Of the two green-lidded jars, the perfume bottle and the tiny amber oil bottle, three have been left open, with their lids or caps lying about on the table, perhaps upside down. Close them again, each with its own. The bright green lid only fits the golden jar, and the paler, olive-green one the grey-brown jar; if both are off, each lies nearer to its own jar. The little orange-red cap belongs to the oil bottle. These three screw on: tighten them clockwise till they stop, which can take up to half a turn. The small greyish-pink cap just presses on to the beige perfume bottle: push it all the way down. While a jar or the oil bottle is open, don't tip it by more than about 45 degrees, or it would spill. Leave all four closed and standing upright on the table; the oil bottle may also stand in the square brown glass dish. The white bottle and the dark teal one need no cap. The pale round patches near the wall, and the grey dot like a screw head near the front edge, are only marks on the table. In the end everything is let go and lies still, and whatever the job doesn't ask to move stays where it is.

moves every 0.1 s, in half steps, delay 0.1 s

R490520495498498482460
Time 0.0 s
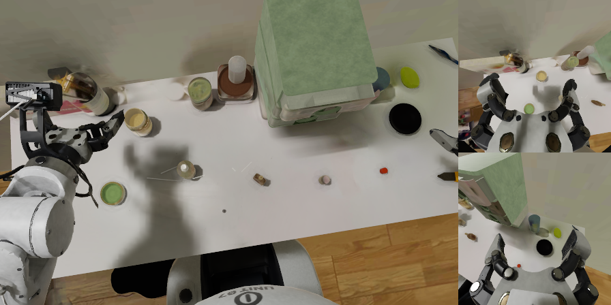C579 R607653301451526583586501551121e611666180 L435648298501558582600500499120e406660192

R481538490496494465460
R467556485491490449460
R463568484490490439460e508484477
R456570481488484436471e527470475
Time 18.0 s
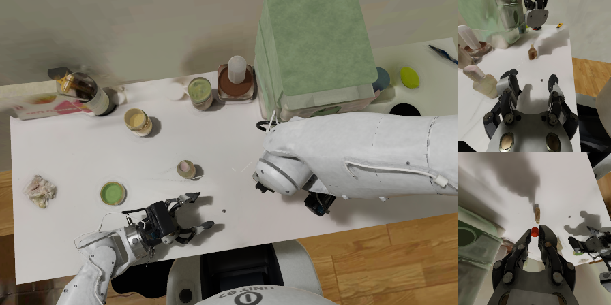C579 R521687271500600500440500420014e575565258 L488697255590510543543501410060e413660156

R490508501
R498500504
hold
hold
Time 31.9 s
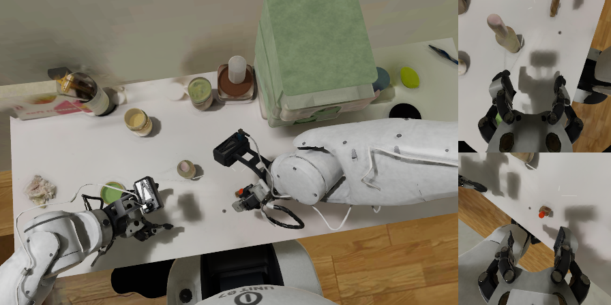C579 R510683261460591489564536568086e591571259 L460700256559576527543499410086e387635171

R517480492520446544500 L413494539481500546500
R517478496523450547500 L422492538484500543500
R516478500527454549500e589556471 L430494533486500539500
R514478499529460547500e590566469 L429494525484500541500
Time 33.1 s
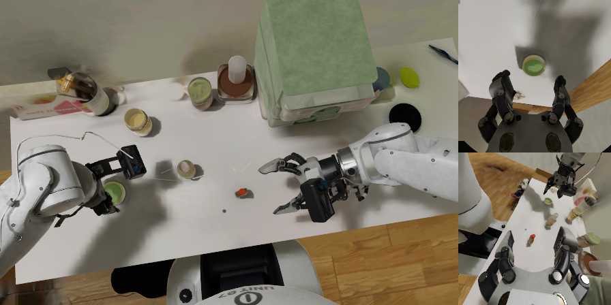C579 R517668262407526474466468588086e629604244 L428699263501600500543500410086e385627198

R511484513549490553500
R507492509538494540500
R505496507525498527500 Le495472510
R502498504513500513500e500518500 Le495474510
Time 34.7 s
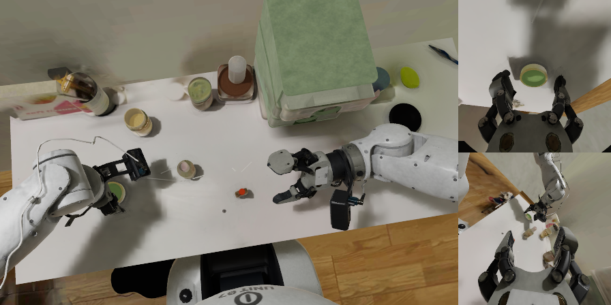C579 R519664265404499473481430569086e628613246 L428709263501600500543500410086e385625201

hold
hold
hold
hold
L502500500500502500460
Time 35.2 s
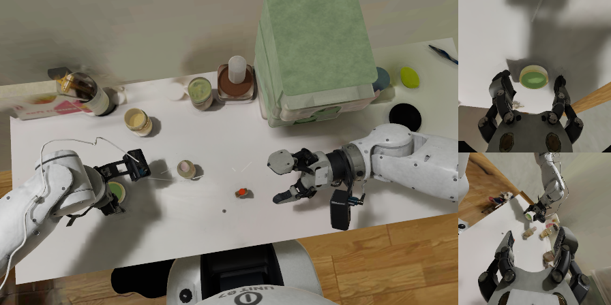C579 R519664265404499473481430569086e628613246 L427710263500600500543500410086e385624202

L502500500500500500460
L500500500500500500460
L500500500500500500460
L500500498500500500460
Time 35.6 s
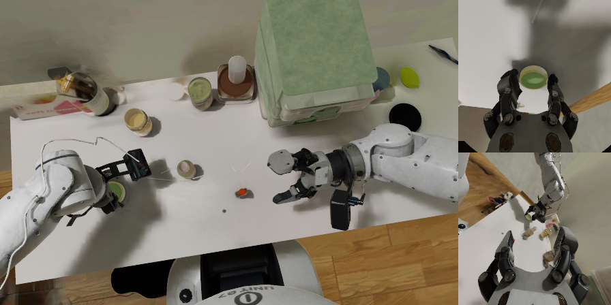C579 R519664265404499473481430569086e628613246 L428710263500600500543500410058e385624202

L500500498500500500460
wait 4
R488500497 L500464500
R477500494 L502426500
R459496486 L547436513506486479490
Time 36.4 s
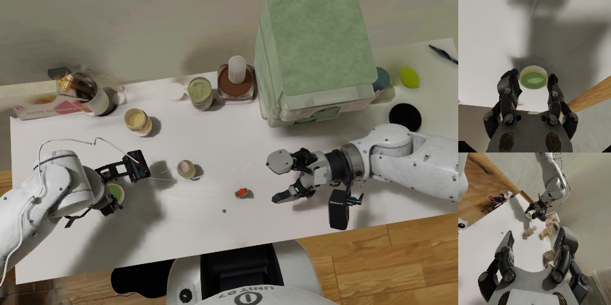C579 R518665265404500473481430569086e627613246 L428706262501600499543499410058e384623201

R448496481 L594468520512472459490
R442494478 L610470529509466449490
R440496478 L612458542504464444490
R446496478 L602444547504468438490
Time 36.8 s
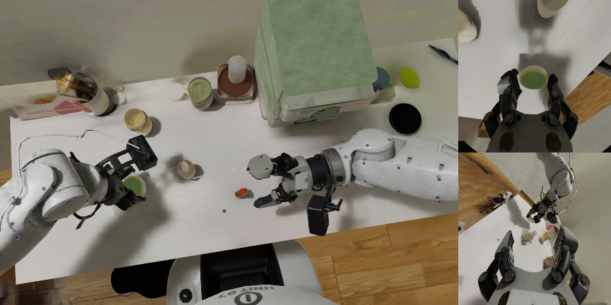C579 R508665262404500474481430568086e624614251 L447697267530595508559488420058e383621199

R454496479e482518516 L594438540505472432490
R463496484e487518511 L577440518503478434490
R467496487 L568444499503482436490
R481498490 L567446475501486432490
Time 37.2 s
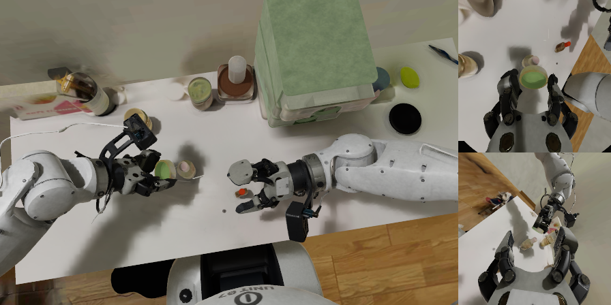C579 R499665260404500473481430569086e620617254 L467684273569569520560460431058e383623196

R492496495 L571442457501490428490
L569444435502494426490
L571444421504496424490
L556464429500500444490
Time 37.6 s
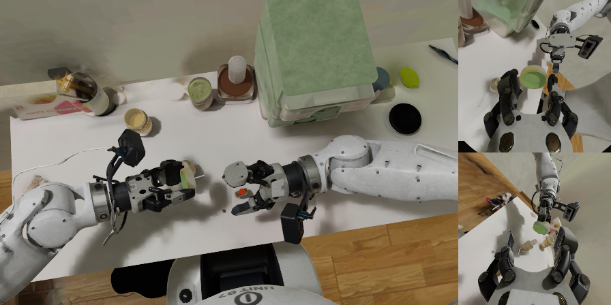C579 R498665259404500473481430568086e619617255 L482669265593523528536437431058e382623188

L540478444498500462490
L521488474500500480490
L507500489497502494490
hold
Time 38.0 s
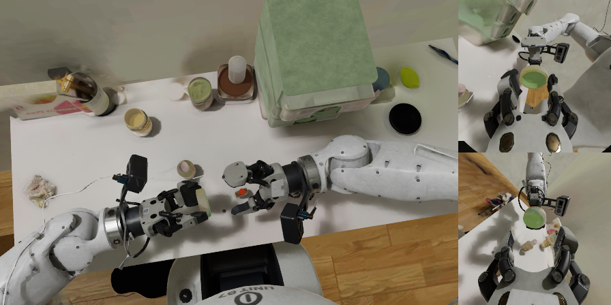C579 R498665259404500473481430569086e619617255 L489665256596500527520430431058e383627185

hold
hold
R479500492
R457500486
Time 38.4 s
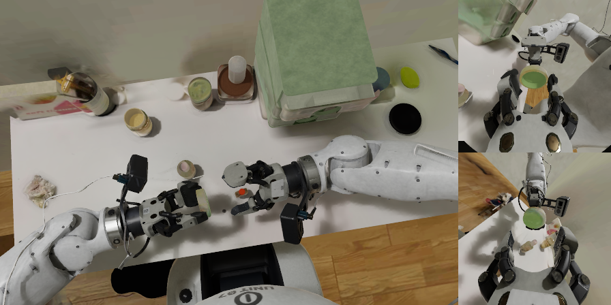C579 R497664259404500473481430569086e618617256 L489665256596500527519430432058e383627185

R456500481
R467500487
R475502491
R481502492
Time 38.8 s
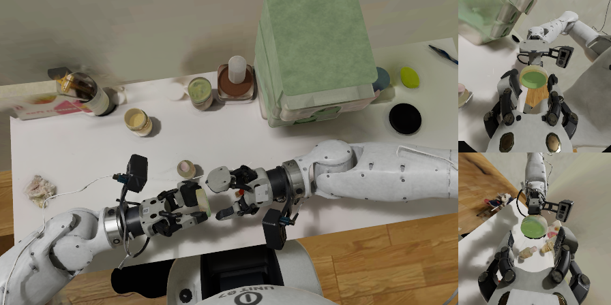C579 R489664256404499473481430569086e614619259 L489665256596500527519430432058e383627185

R490502497500500500460
R496502500500500500460
R500502500500500500460
R500502502500500500460
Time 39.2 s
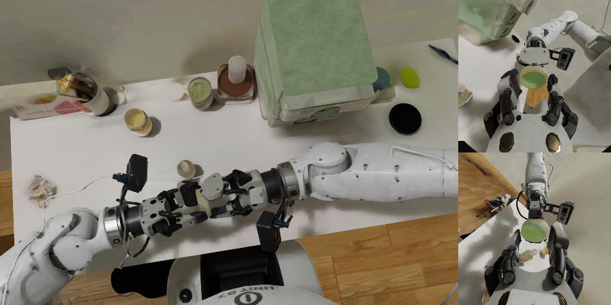C579 R487664255404499473481430569057e612619260 L489665256596500527519430432058e383627185

R500502502500500498460
R500502502500500498460
Re505508494
Re505508494
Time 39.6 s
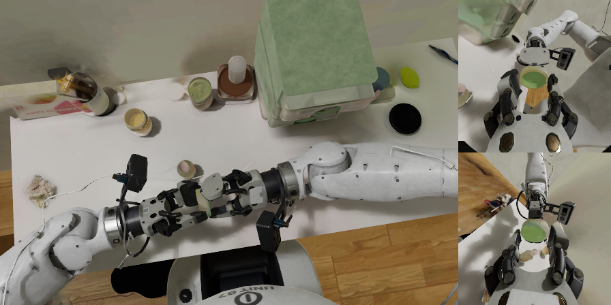C579 R487664255404500472481430568056e612619260 L489665256596500527519430432058e383627185

hold
hold
hold
L502500498500500500529
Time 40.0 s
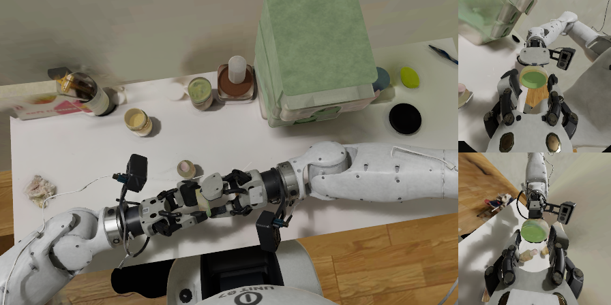C579 R487664255404500472481430568056e613620260 L489665256596500527519430432058e383627185

L500500498500500500529
R512500503 L471500491500500500525
R522500504 L441500484500498500507
R527500507 L431532505506486503505
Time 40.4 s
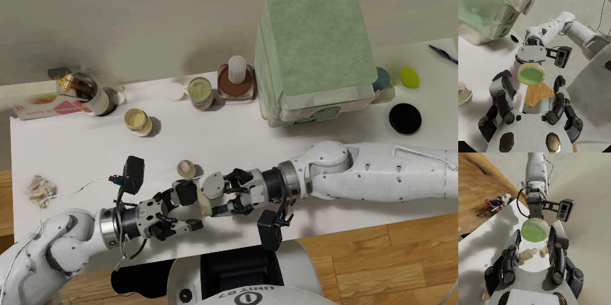C579 R488664256404500473481430569056e613620259 L486664255596499527518430431085e383626184

R527500507 L437560524510478503505
R516500504 L445578547513466507500
R506500501 L451584567515456512500
L440572572516450520500
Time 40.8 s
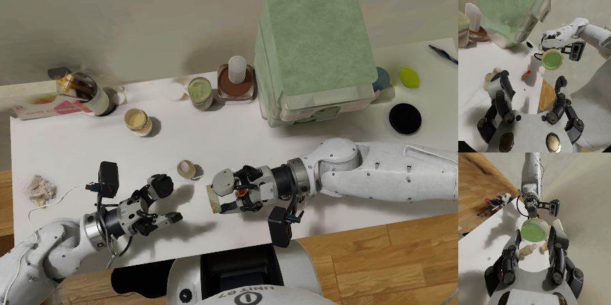C579 R492664257404500473481430569056e616619257 L473676262589500545535438430090e383626181

L428560571515446528500
L425542565515446534500
L430532555512446535500
L439528548514448536500
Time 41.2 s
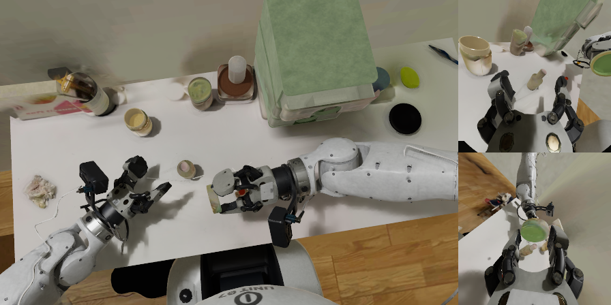C579 R492664257404500473481430569056e616619257 L459687277564510577572458445090e384629180

L443530544514448538500
L451536543514448538500
L457540542514450536500e540582498
L469540531511460527500e542576498
